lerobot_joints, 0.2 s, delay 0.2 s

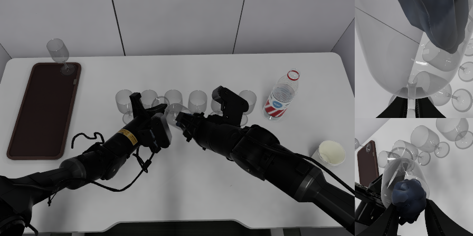R joints 45 84 -65 -9 33 75, 299 -25 259, 55 44 -71, -20 -76 -62, 25. L joints -35 97 -43 1 -31 58, 381 41 189, 77 -55 -33, -54 -27 -80, 7. Camera -4 1 866, 47 0 -88, 0 -100 0
{"right_j1.pos": 45.5, "right_j2.pos": 84.4, "right_j3.pos": -65.0, "right_j4.pos": -9.2, "right_j5.pos": 32.7, "right_j6.pos": 74.9, "right_grip.pos": 25, "left_j1.pos": -35.4, "left_j2.pos": 97.1, "left_j3.pos": -43.2, "left_j4.pos": 0.8, "left_j5.pos": -30.7, "left_j6.pos": 58.2, "left_grip.pos": 7}

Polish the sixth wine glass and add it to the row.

{"right_j1.pos": 45.0, "right_j2.pos": 84.5, "right_j3.pos": -64.9, "right_j4.pos": -10.2, "right_j5.pos": 32.8, "right_j6.pos": 11.6, "right_grip.pos": 0, "left_j1.pos": -35.4, "left_j2.pos": 97.0, "left_j3.pos": -43.0, "left_j4.pos": -0.5, "left_j5.pos": -31.4, "left_j6.pos": 58.7, "left_grip.pos": 0}
